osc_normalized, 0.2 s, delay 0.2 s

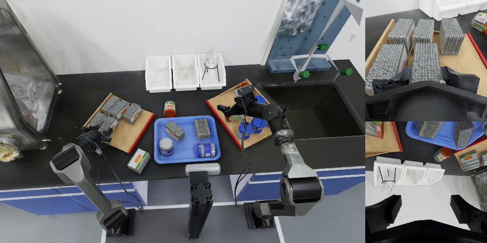R 394 -182 296, 67 50 -55, -50 85 16, 84. L 442 414 68, 77 -39 -50, -45 -89 1, 45. Camera -174 33 1032, 55 -2 -83, -5 -100 -1

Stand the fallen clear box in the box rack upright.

[0.025, 0.056, -0.127, -0.040, 0.130, -0.027, -1.00, 0.002, 0.001, -0.006, 0.000, 0.000, 0.000, 0.34]
